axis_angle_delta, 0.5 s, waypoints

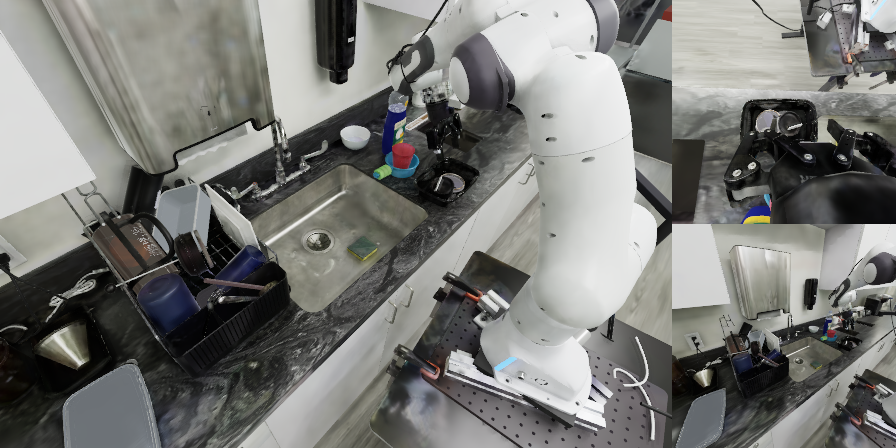R 374 -408 164, -46 7 -88, 11 99 3, 87. Camera 123 495 782, 41 -54 -73, -80 -60 0

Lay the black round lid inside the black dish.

position: 0.1 -0.2 -0.1; rotation: -0.75 0.66 0.05 1.1; gripper: 8.8
